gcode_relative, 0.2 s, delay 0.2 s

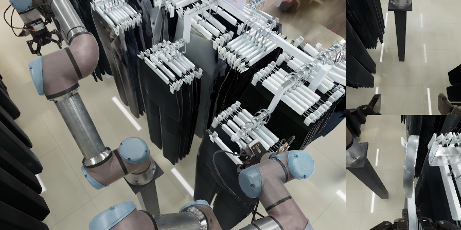R 279 -64 1197, 2 44 -90, 100 -3 1, 13. L -41 875 1231, 0 -42 -91, -100 -1 0, 88. Camera -163 -208 2127, 34 43 -84, 79 -62 0

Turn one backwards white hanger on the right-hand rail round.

T1 G91 G1 X6.1 Y-2.3 Z-0.4 A0.0 B0.0 C0.0 S0.3
